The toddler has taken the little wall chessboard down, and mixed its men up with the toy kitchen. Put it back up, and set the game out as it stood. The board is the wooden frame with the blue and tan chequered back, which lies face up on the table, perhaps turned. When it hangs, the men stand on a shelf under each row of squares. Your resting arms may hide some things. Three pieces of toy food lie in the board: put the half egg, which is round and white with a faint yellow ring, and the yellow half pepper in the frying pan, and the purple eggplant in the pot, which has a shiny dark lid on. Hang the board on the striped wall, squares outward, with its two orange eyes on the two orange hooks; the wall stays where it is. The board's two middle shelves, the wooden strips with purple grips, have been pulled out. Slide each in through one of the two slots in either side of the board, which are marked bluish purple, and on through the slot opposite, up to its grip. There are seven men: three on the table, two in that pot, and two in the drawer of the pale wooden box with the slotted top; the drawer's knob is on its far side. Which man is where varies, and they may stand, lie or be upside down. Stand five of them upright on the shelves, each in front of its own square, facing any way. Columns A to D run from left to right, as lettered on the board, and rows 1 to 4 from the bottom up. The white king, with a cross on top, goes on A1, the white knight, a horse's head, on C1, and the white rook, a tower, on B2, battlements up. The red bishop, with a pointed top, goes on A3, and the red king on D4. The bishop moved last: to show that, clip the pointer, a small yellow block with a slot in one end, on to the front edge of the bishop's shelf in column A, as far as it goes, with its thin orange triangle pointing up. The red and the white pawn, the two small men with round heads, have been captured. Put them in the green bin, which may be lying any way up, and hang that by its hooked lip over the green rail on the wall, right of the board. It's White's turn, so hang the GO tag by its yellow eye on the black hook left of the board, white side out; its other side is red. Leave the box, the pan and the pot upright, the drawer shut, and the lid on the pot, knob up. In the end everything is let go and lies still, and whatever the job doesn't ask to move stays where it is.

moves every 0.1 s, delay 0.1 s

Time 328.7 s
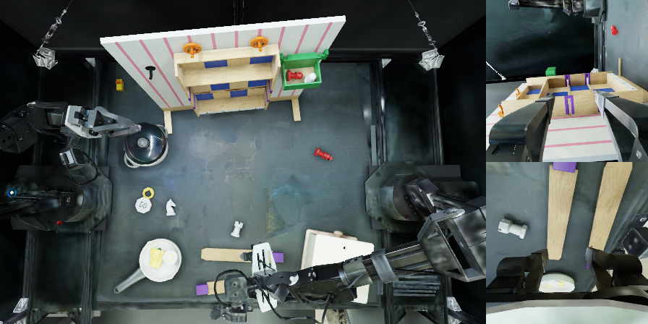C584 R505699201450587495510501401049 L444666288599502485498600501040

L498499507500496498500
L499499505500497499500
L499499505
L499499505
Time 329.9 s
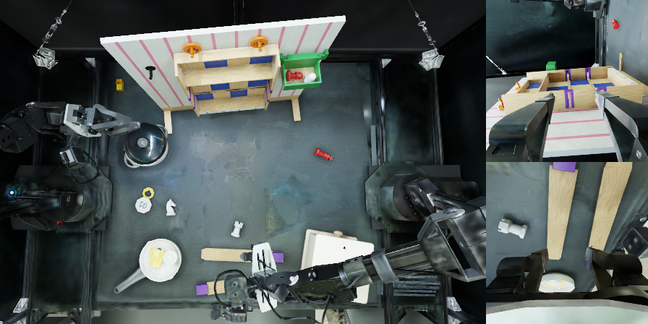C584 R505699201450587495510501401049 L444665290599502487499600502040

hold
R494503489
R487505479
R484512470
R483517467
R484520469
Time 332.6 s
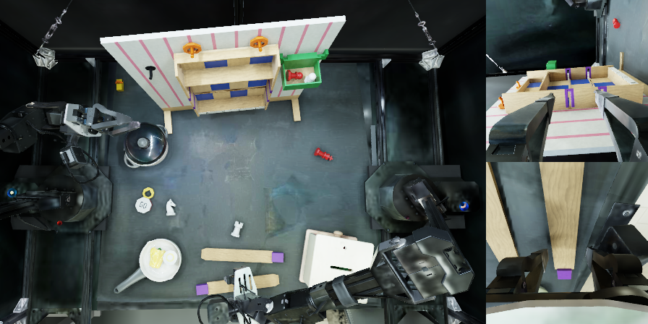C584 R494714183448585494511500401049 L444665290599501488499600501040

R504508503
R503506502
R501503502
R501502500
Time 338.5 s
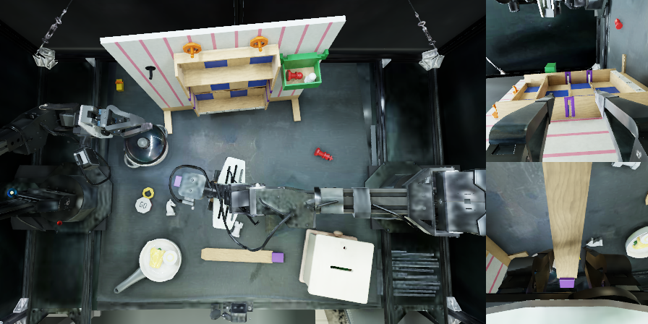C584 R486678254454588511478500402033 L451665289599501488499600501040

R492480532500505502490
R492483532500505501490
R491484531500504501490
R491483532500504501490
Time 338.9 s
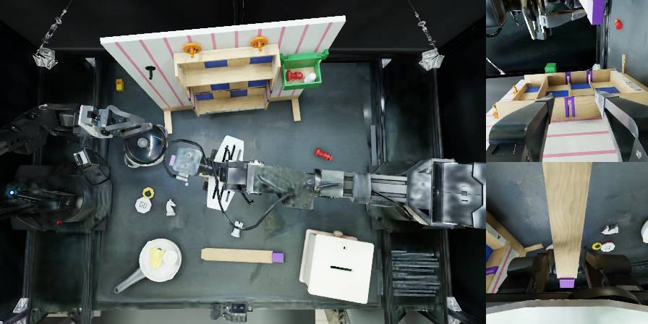C584 R484672265454588513473500404033 L451665289599501488499600501040

R492484532500504502490
R494488521500503502490
R494489516
R494490515501502501490
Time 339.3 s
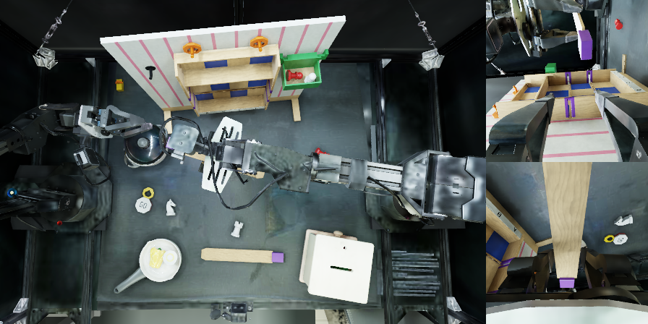C584 R483669273455588514469500405033 L451665289599501488499600501040

R494490516
R495491516
R495491514500502502490
R495490513
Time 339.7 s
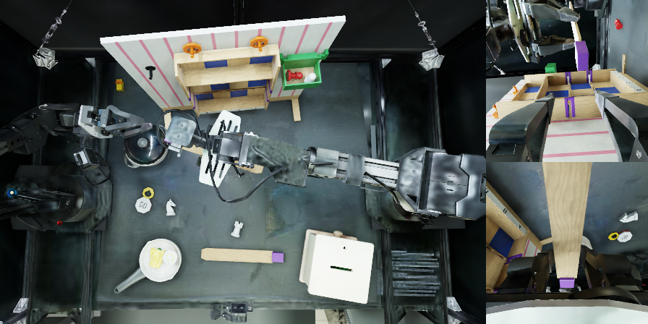C584 R483668276455588515468500405033 L451665289599501488499600501040

R495492511
R495492511
R495492511501502501490
R495493509
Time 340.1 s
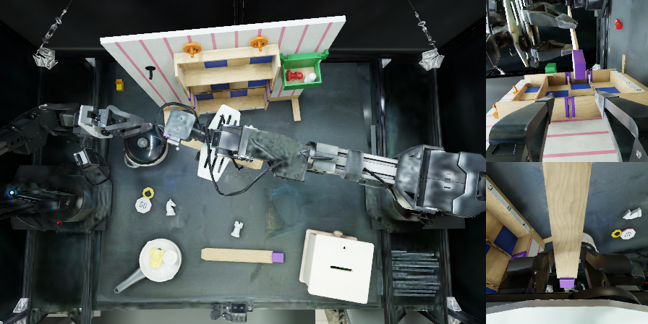C584 R482667279455588515467500406033 L451665289599501488499600501040

R496493507
R496494505
R496494505
R497494505
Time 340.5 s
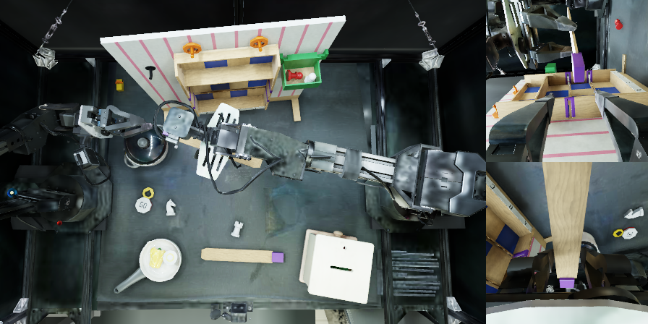C584 R482667279456588516467500406033 L451665289599501488499600501040

R497494505
R497495505
R497495505
R497495505
R497495504
R497495504
R497495503
R498498503
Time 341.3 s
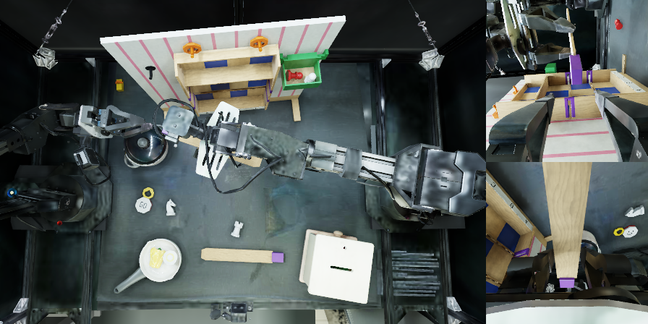C584 R481666280455588516466500406033 L451665289599501488499600501040

R499499502
hold
R499499501
R498498500
R499499501
R499499502
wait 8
L510500498496500500500
L518500497493500502500
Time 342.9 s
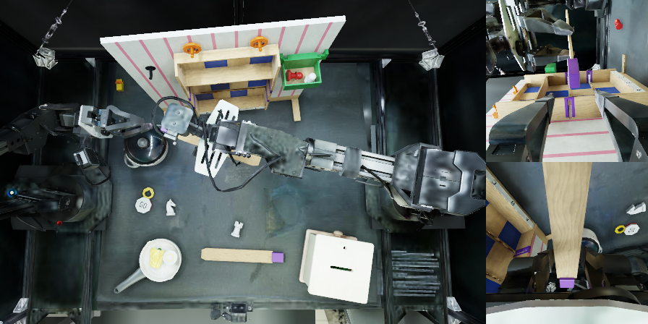C584 R481666280455588517466500406033 L452665289599501488499600500040

L516501497494500502500
L515500499496500501500
L514499501497499501500
L515498500
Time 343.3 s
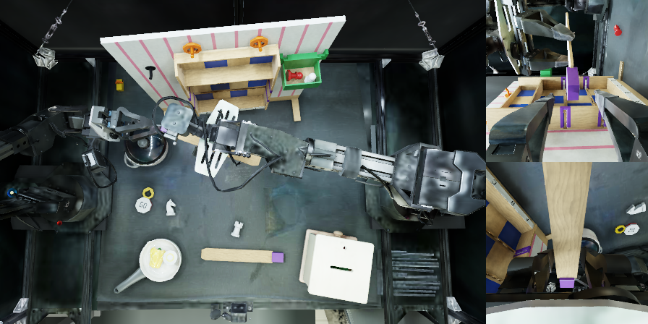C584 R481666280455588517466500406033 L458666287599502487497600493040

L511498502
L509497503
L509497504
L509497504
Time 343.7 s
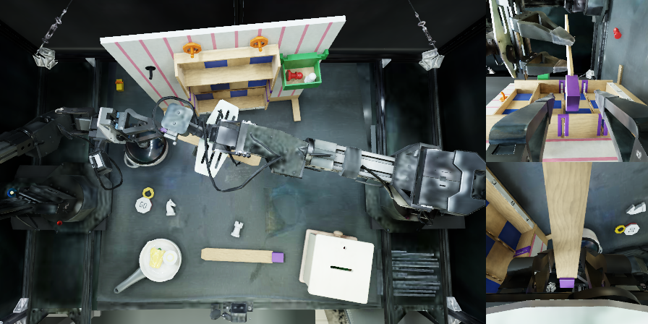C584 R481666280455588517466500406033 L461666286599503487496600492040

L509497503
L508497503
L508497503
L507497503
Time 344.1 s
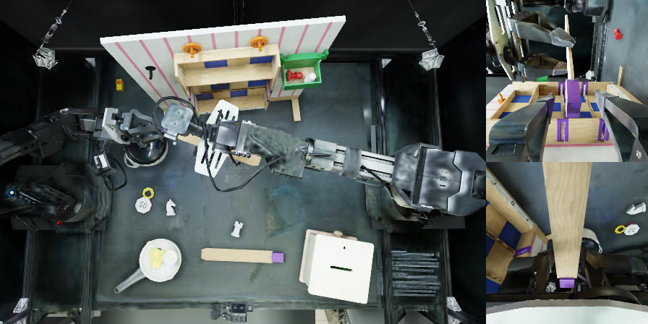C584 R481666280455588517466500406033 L463666286599503487496600491040

L504497504
L502497504
L502497504
L502497504
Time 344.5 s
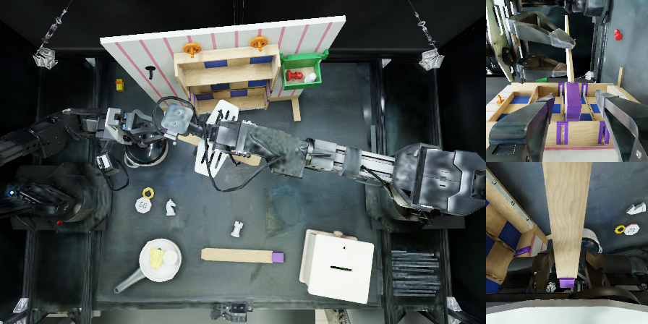C584 R481666280455588517466500406033 L464666286599503487496599491040

L502497504
L501496504
L501497504
L501497504
L501497504
L501496504
L501496504
L501497504
L501498503
L501498503
L500498503
L501498503
L501498503
L501498503
L500498503
L501498503
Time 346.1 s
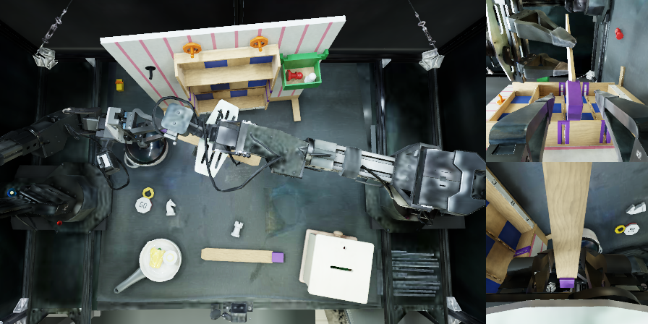C584 R481666280455588517466500406033 L464666287599503487496600492040

L500499502
hold
L500499502
L500499502
L500500502
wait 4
L500500501499500500460
L500500500499500500460
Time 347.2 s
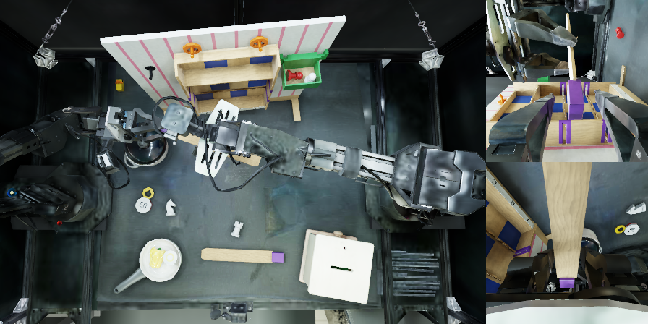C584 R481666280455588517466500406033 L465666287599503487496600492026

L500499500499500500475
L500499501500500500488
L500499500500500500488
L500499500499500500488
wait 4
R500500499500500500519
R500500500500499500519
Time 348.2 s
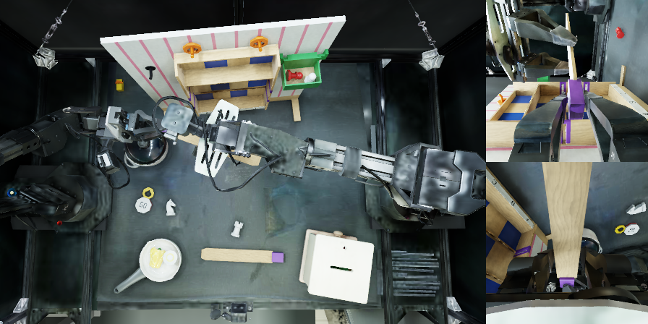C584 R481666280455588517466500406035 L465666287599503487496600492013

R500501500500499500517
hold
hold
hold
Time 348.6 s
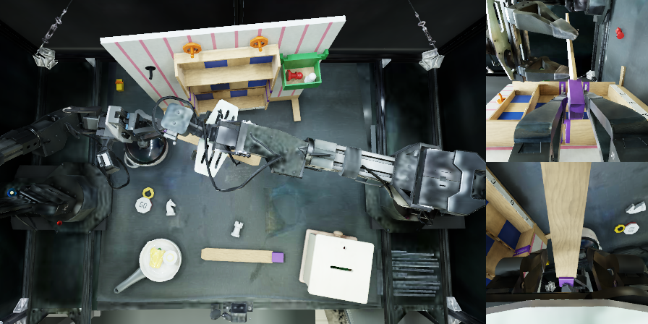C584 R481665280454587516466500406051 L465666287599503487496600491013

hold
hold
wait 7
R501490500 L486497503
R500478499 L471493507
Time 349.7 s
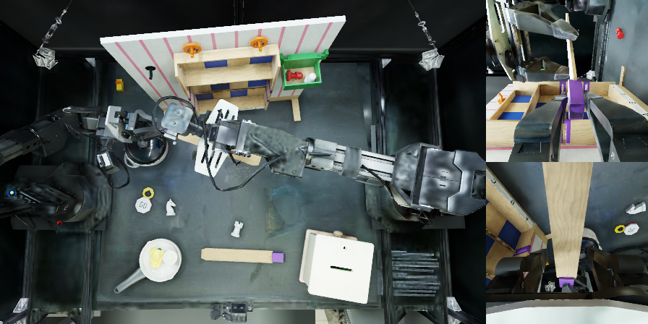C584 R481665280455588516466500406051 L464665287599503487496600492013

R500476499 L470493507
R499473499 L467496507
R499474500 L465497506
R499471500 L459497508499500501490
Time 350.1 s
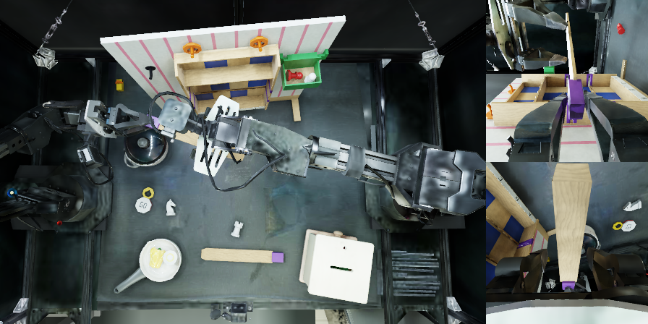C584 R482657280455588516466500406051 L452662290599502488497600492013

R499481500 L470498506
R511495501504500500500 L471501506501496501490
R523504501508499499500 L468502507502492502490
R532503500510498500500 L460503510503489502490
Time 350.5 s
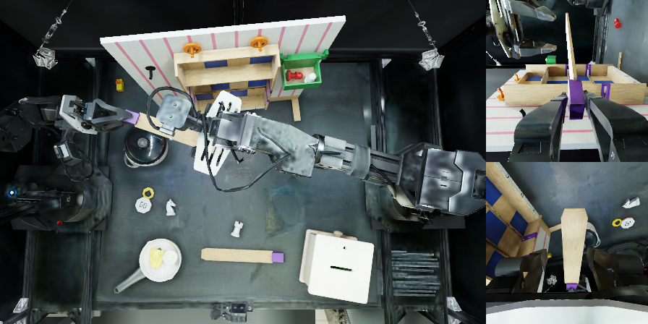C584 R485655282456588520466504406051 L441661293600504493496600494013

R524498497508498501500 L471504506501492501490
R525503497509497501500 L472508506500491500490
R531510498511496500500 L470512506501489500490
R535512499513496500500 L464514509501486500490
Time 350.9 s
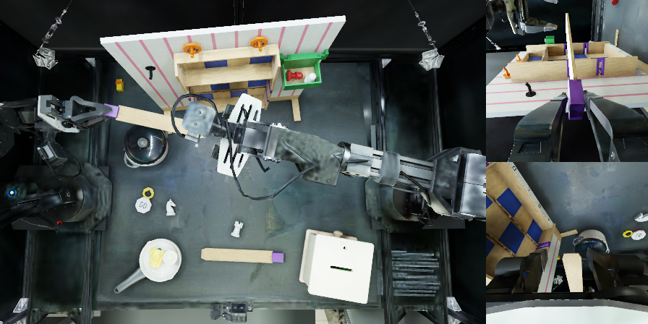C584 R496657283455585528469515406051 L430662297600505506495600499013

R536513502515496500460 L467520510500485499490
R535516503516496499460 L471524510499485498490
R531514502515497499462 L477524508498487498490
R530517504515496499481 L487526506498490498490
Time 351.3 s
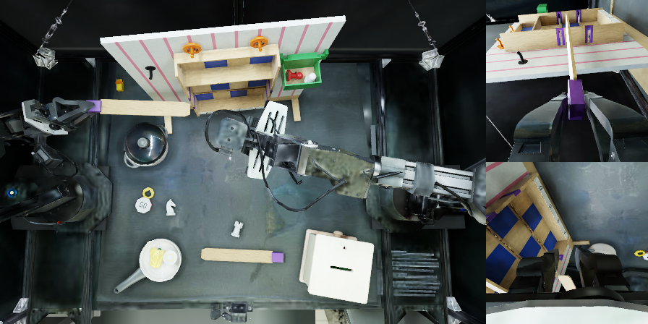C584 R508662285455579542472532409004 L418668302597504524496600501013

R530519506517496499500 L495528505498493498490
R524515506514496500500 L500523503497496498490
R523517508515496499500 L502522502497497498490
R524520511517495498500 L505523501497499498490
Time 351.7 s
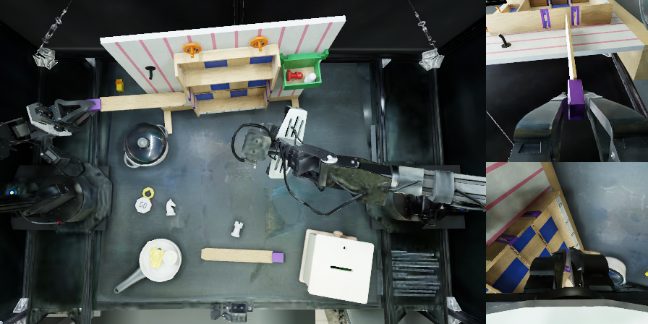C584 R518667289454571554476548416000 L416676305595503531497600501013

R517516508513496498500 L506518498497500498490
R515518510515495498500 L505510496497501499490
R517521515518496498500 L504504495
R517526521519495498500 L503503495
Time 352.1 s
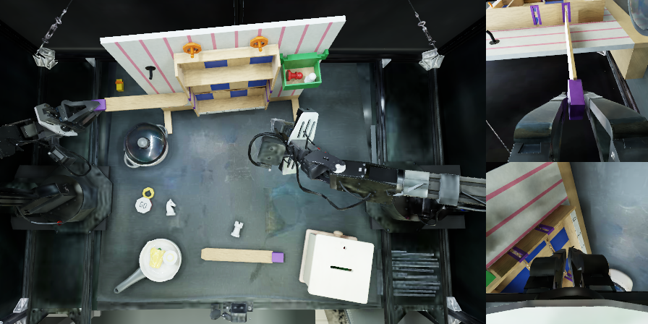C584 R525674293452560564479563425000 L417680305595502532497600500013

R515528526517495497500 L503503495
R510525522513496497500 L503503495
R506527523507498496500 L503502495
R502527524503499497500 L503502495
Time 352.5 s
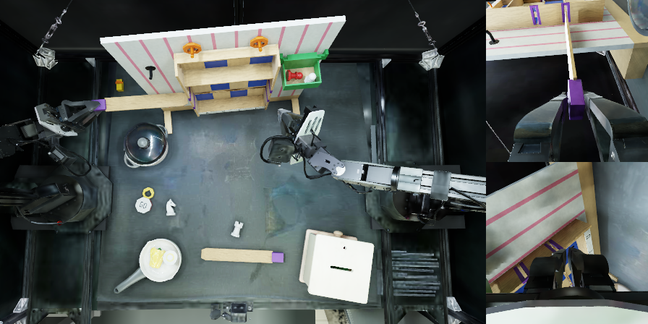C584 R529680301449549571482574436000 L417680305595503532497600500013

R502527526 L503502495
R502524522 L503502495
R501518513 L503502495
R498516509 L503502495
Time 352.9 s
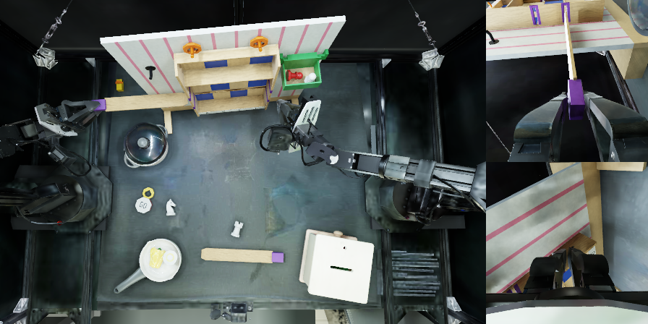C584 R529686309449549571483575436000 L417680305595503532497600500013

R497514510 L503502495
R496512511 L503502495
R496510510 L503501495
R495508509 L503501495
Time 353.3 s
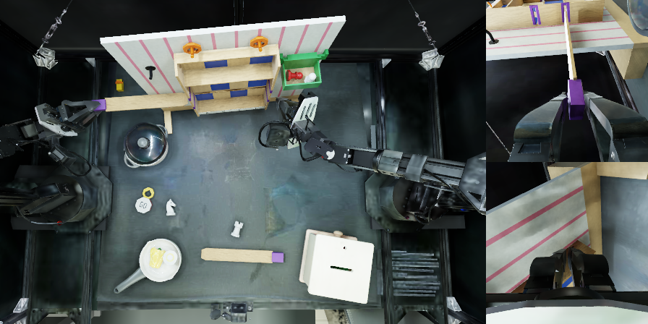C584 R529689312449549571484575436000 L417680305595503532497600500013

R495507508 L503502495
R495507508 L503502496
R495506508 L503501495
R495506507 L503501495
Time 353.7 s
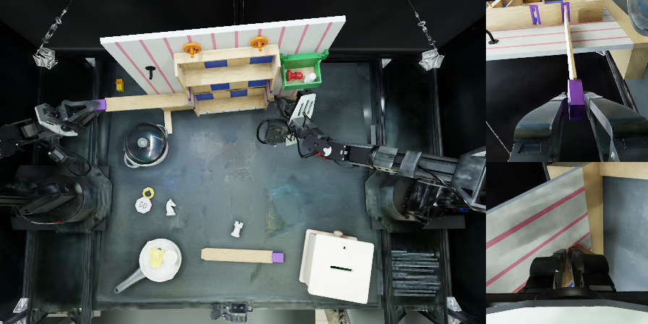C584 R528690314449550571484575436000 L417680305595503532497600500013

R497505505 L503501495
R497504503 L503502495
R498504503 L503502496
R498503502 L503501495
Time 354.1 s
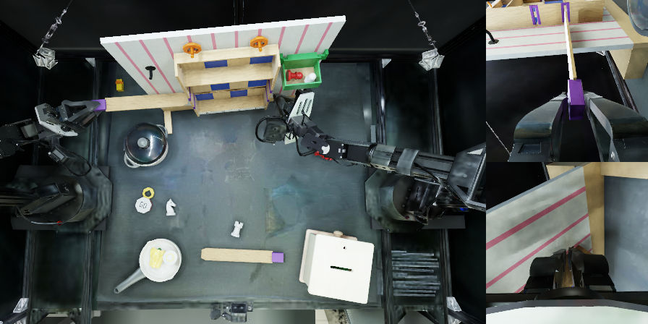C584 R527691314449550571485575436000 L417680305595503532497600500013

R498503502 L503501495
R499503502 L503502495
R498503502 L503501495
R498503502 L503501495
R498503502 L503501495
R498503502 L503502495
R499503503 L503502495
R498503502 L503502495
R498503502 L503501495
R495504503 L505501493496500499490
R492504504 L506501492494499499490
R491504504 L507501492493498498490
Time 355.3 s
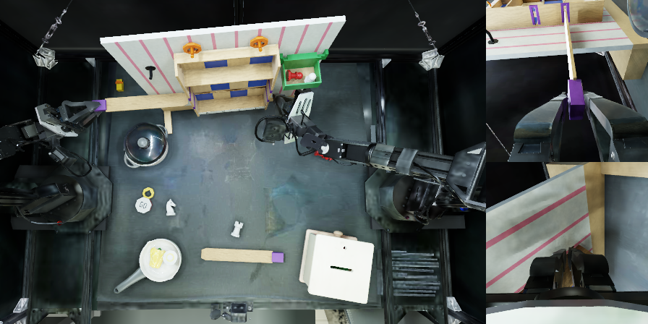C584 R526691315449550571484575436000 L417680305594503533497600497013

R491504504 L506501493494499498490
R491504503 L504501495496500499490
R491505503 L504501495
R491504502 L503501495
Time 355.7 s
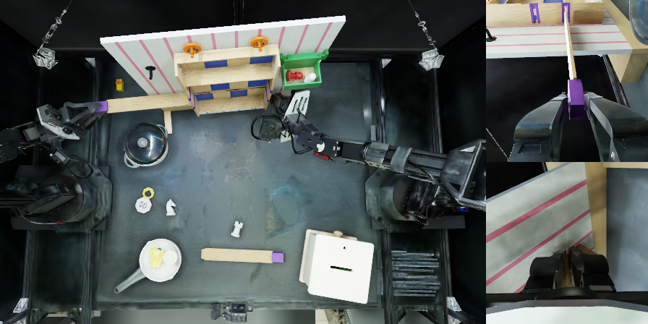C584 R524691316450549571484575436000 L418680304594504534498600494013

R494504501 L503501495
R495504500 L503501495
R496504500 L503501495
R496502500 L503501495
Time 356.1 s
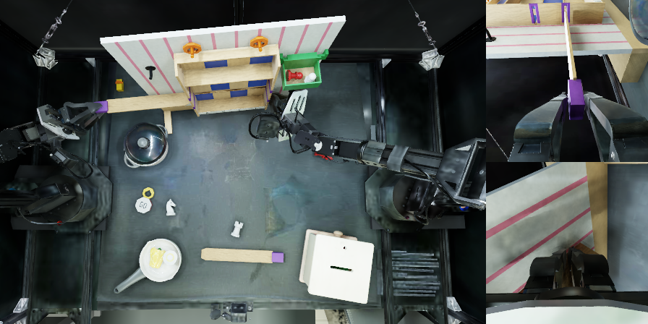C584 R523692317450550571483575436000 L418680304594504534498600494013

R497503500 L503501495
R497503500 L503501495
R497503500 L503501495
R497502500 L503501495
R497503500 L503501495
R497503500 L503501495
R497502500 L503501495
R496503499 L503501495
R496503499 L503501495
R497502500 L504501493497501499490
R497502500 L505501492496500499490
R497503500 L504501494497500499490
R497503500 L502501497
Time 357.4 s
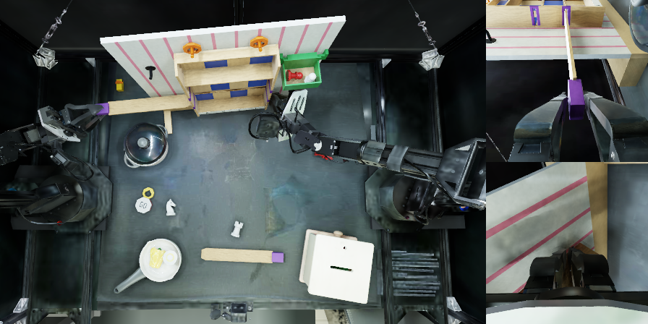C584 R523692317450550571483575436000 L419680303594504534499600492013

R497502500 L502500498
R497503500 L501501498
R496503499 L501500499
R497502500
R497502500
R497503500 L501500498
R497502500
R497502500
R497503500
R497503500
R497503500
R497503500
R496503499
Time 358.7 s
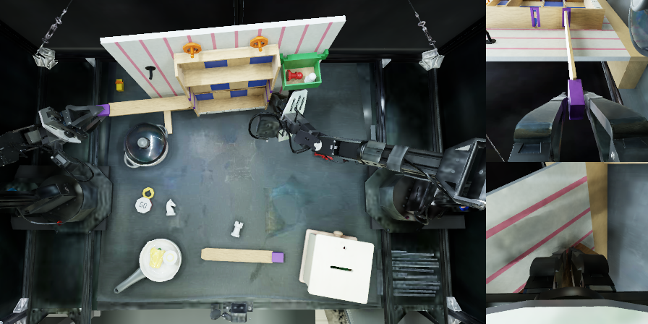C584 R523692317450550571484575436000 L419680302594504534499600491013

R497502500
R498502499
R498501499
R498500499
R498501499 L500500501500500501490
R498501499 L499499503502500502490
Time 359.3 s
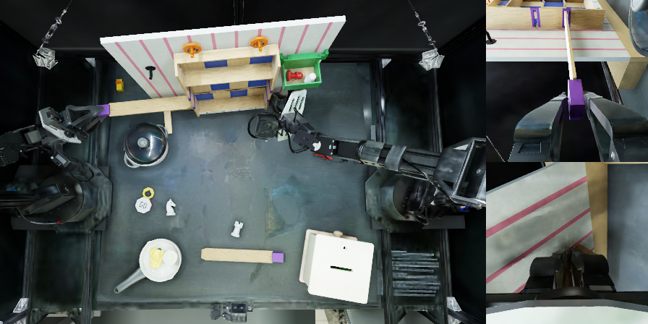C584 R523692317450550571484575436000 L419680302594504534499600490013

R498501499 L499500503
R498501499 L499500503
R498501499 L499500503
R498501499 L499500502
R498501499 L499500503
R498500499 L499500503
R498499499 L499500503
L499500503
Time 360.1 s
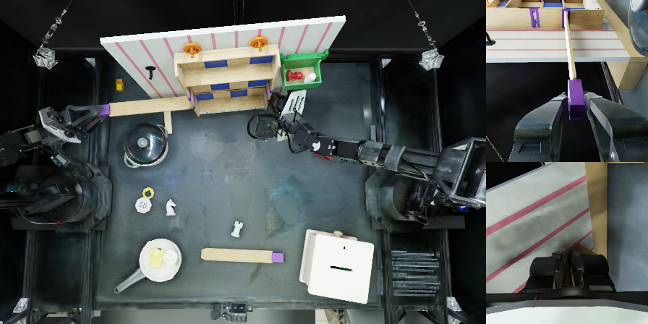C584 R523692317450550571484575436000 L420680302594505533498600491013

L499500503
L499500502
hold
L499500502
L499500502
L498499503
L497499505
L497499505
L498499504
L498499502
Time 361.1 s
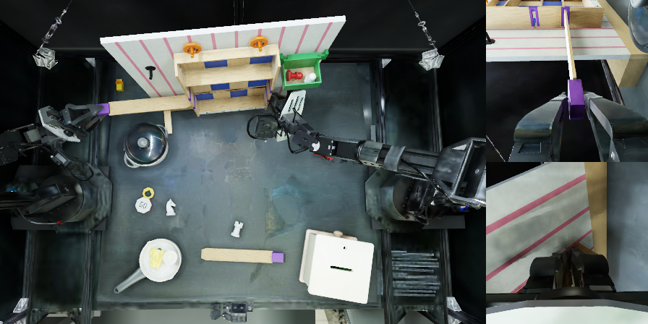C584 R523692317450549571484575436000 L419680303594505534498600492013

L498500502
L498500502
L499500502
L499499502
L499500502
L499500502
L499500502
L498499502
L498500502
L498499502
L499499502
L499500502
L502500503
L505499502
L504499502
L504500502
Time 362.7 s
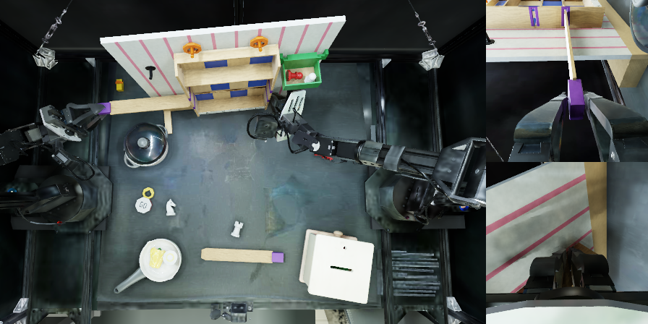C584 R523692317450549571483575436000 L420680303594505533497600492013

L505500502
L506500501
L506500500
L506500501
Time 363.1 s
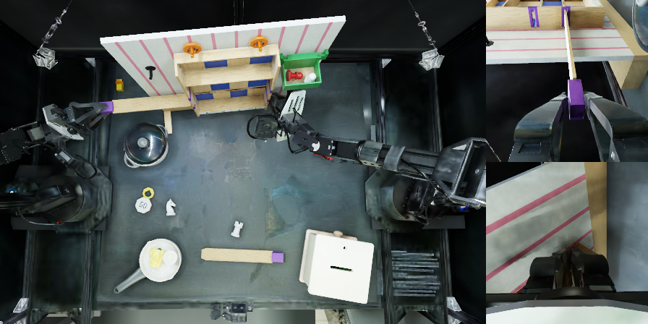C584 R523692317450549571483575436000 L422680304594505533497600493013

L506500500
L504500499
L502500499
hold
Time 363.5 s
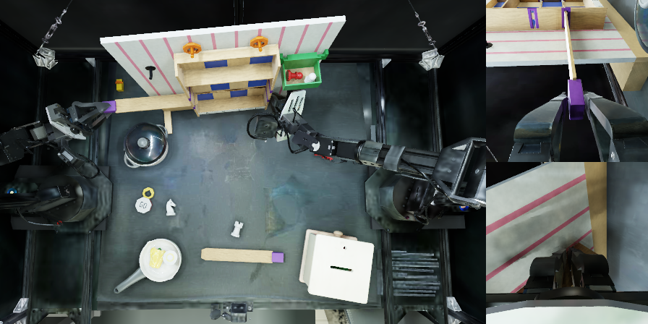C584 R523692317450549571483575436000 L423680304594505533497600493013

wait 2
L505501499500499499490
L510501498
L515501498
L517500499
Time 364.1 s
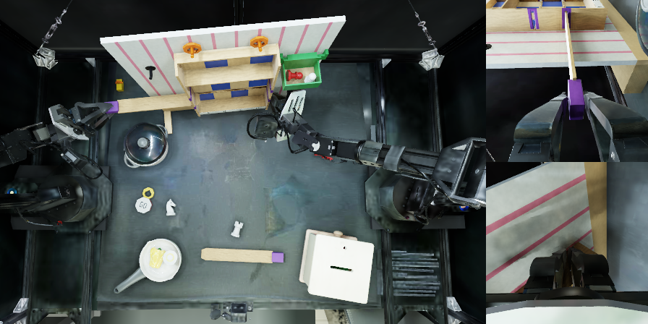C584 R523692317450549571483575436000 L426680304594505534498600492013

L518501500
L519500501
L519500501
L519500501
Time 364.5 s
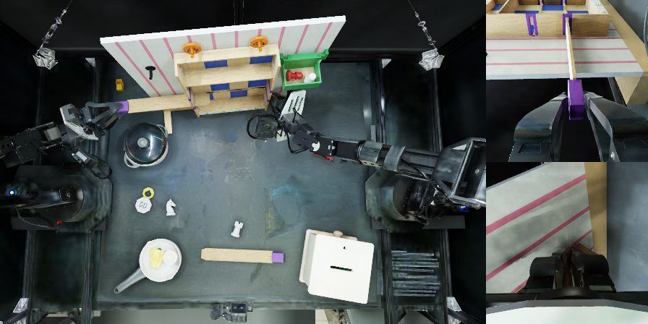C584 R523692317450549571483575436000 L433680304594505534498600492013

L518500502
L518500501501499500490
L518500502
L518500502
